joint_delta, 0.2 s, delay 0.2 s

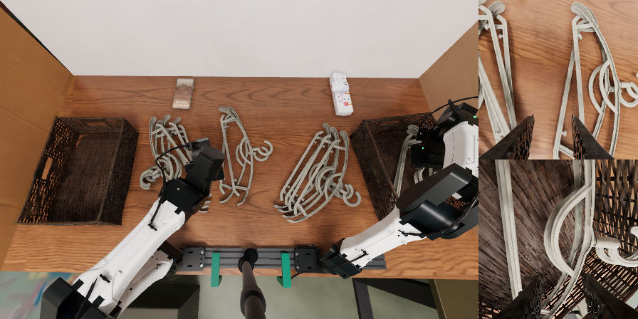R joints -38 120 102 -65 28 -24, 285 -579 126, -21 -43 -88, -24 -84 48, 31. L joints -33 68 44 -27 -20 -36, 299 134 156, 68 1 -73, 15 -98 14, 32. Camera 61 31 791, 36 1 -93, 1 -100 -1

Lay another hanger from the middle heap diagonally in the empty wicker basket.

R531415505405440483501 L477676715344513438499
